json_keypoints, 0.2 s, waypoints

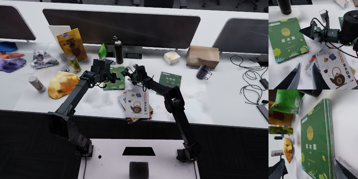R 533 110 72, 48 73 -48, 0 -55 -83, 88. L 401 167 233, 60 -35 -72, -31 -93 19, 22. Camera -166 26 978, 54 1 -84, 3 -100 1
{"right": {"points": [475.5, 22.0, 130.1, 532.6, 139.8, 116.9, 532.8, 80.4, 27.1]}, "left": {"points": [328.5, 209.2, 318.5, 394.4, 147.5, 236.6, 407.5, 186.9, 228.4]}}

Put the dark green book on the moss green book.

{"right": {"points": [475.6, 22.4, 132.2, 533.1, 139.5, 116.3, 532.5, 78.6, 27.9]}, "left": {"points": [327.0, 207.6, 317.9, 394.1, 147.1, 236.2, 406.9, 186.0, 228.6]}}
